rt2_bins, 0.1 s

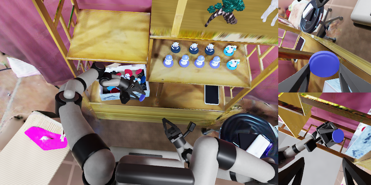R 263 -75 164, 73 62 31, 40 -2 -92, 58. L 386 46 164, -27 -81 -53, -40 59 -70, 43. Camera -28 40 1135, 41 1 -91, 6 -100 1

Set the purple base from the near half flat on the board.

0 128 128 128 128 128 128 93 122 123 130 118 135 133 148
